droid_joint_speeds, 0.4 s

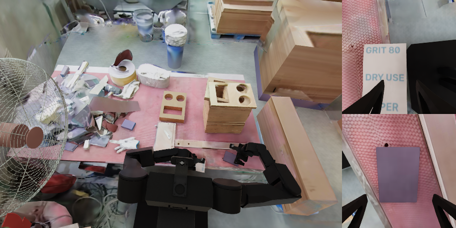R joints -31 66 46 -82 -46 58 49, 353 -405 61, 7 20 -98, 95 -33 0, 95. L joints 36 -13 -75 100 41 -19 -67, 255 -113 55, -5 -49 -87, -99 10 0, 47. Camera -183 37 1282, 57 3 -82, 10 -99 3

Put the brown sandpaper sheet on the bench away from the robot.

[0.04, 0.00, -0.01, 0.00, 0.06, -0.01, -0.06, 0.04, 0.18, 0.06, 0.03, -0.38, 0.11, -0.23, 0.16, 0.52]
